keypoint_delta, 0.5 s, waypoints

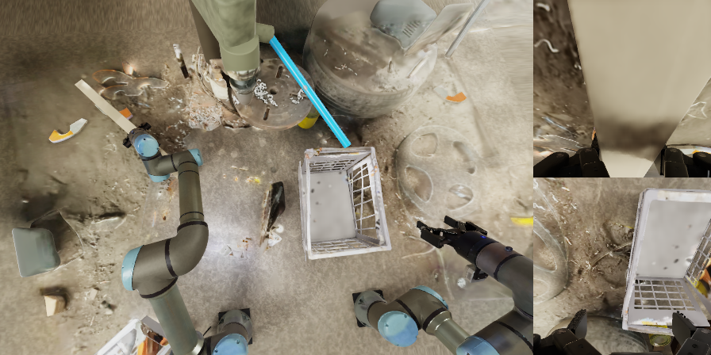R 542 677 13, -7 87 49, -99 0 -14, 87. L -564 1024 429, -56 68 47, -65 0 -76, 50. Camera 1113, 5 98 21, 100 -6 0

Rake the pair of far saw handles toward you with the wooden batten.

L484506494526500531474500469
